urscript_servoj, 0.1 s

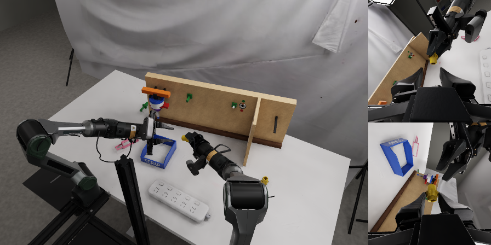R joints 14 97 -45 -52 -48 -75, 310 31 220, 39 91 -17, -22 27 94, 31. L joints -15 67 -28 71 -31 -16, 276 105 233, 64 -70 -32, -70 -36 -61, 40. Camera -314 -331 1018, 60 38 -70, 53 -85 0
servoj([0.2379, 1.6941, -0.7895, -0.9052, -0.8363, -1.3057]) # right
rq_move(176) # right
servoj([-0.2673, 1.1681, -0.4849, 1.2326, -0.5481, -0.2823]) # left
rq_move(152) # left

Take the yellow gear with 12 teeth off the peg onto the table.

servoj([0.2402, 1.7035, -0.8132, -0.9187, -0.8518, -1.2842]) # right
rq_move(255) # right
rq_move(154) # left
